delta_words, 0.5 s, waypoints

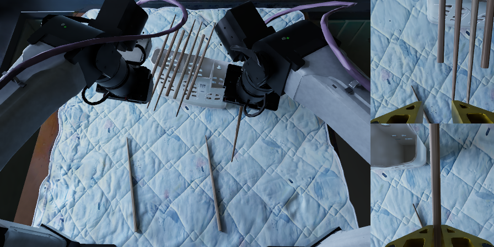R 113 510 310, 1 94 34, 97 7 -23, 5. L -110 507 323, 11 94 32, 98 -5 -20, 23. Camera 698, -2 90 44, 100 2 0

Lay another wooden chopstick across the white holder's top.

R left 67 down 6 away 96 tipnear 1 cw 3 tipright 2 close 5 L left 24 down 19 near 141 tipaway 9 ccw 16 tipright 19 open 5
